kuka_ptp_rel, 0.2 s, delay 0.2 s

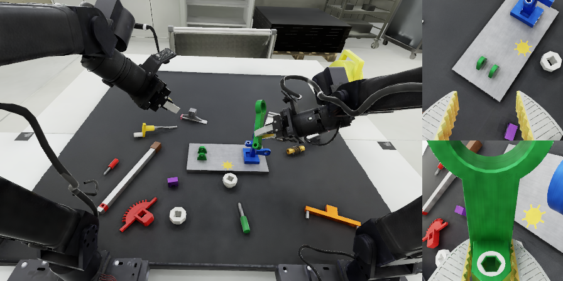R joints 8 83 45 -21 -50 -1, 293 -94 161, 23 80 -55, 48 -59 -65, 22. L joints -7 73 62 -47 28 36, 298 134 239, 39 -55 -74, -81 -59 1, 38. Camera -155 38 522, 76 -1 -65, 2 -100 4

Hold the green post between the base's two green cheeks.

R: PTP_REL {A1 1.97, A2 -0.69, A3 -3.22, A4 8.52, A5 -3.69, A6 -0.10}
R: GRIP(0.0)
L: PTP_REL {A1 0.23, A2 4.91, A3 3.18, A4 -6.26, A5 4.75, A6 6.78}
L: GRIP(38.0)
